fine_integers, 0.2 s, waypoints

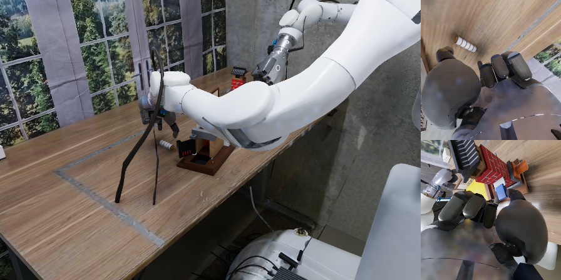R 466 -139 133, 71 15 -69, 23 -97 2, 20, tips -67 -145 228, -65 -175 228, -38 -144 129, -10 -143 128, 2 -156 117. L 621 172 60, -1 0 -100, 99 -14 -1, 66, tips -73 125 224, -73 205 225, -30 148 125, -9 148 127, 6 160 114. Camera -58 863 550, 51 -71 -48, -81 -58 0
46631,-13885,13297,-28016,-3427,-12066,1953,-6667,-14533,22763,-6497,-17481,22760,-3826,-14363,12870,-1046,-14323,12836,171,-15599,11702,62102,17190,5988,-23661,-20513,131,6619,-7335,12545,22445,-7291,20478,22454,-3027,14838,12455,-905,14820,12702,645,15988,11372

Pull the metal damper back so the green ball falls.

46004,-13976,13134,-28036,-3455,-11950,1749,-6668,-14531,22763,-6528,-17558,22786,-3831,-14371,12860,-1046,-14324,12835,170,-15600,11701,62093,17164,5979,-23658,-20520,125,6886,-7328,12567,22447,-7270,20434,22457,-3027,14838,12455,-903,14818,12707,643,15993,11367
